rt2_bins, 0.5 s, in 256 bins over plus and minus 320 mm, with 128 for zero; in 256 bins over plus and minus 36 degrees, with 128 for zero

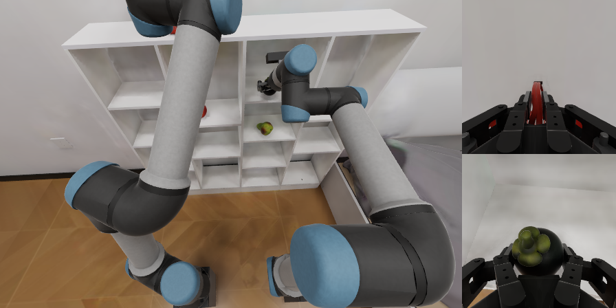R 615 -115 819, 69 6 -72, 9 -100 0, 55. L 641 221 1256, 100 8 -4, 8 -100 -1, 14. Camera -63 66 1252, 63 -1 -78, -5 -100 -3

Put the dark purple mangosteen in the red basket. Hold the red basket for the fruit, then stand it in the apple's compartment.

0 119 128 134 128 128 128 210 91 127 134 127 128 95 255
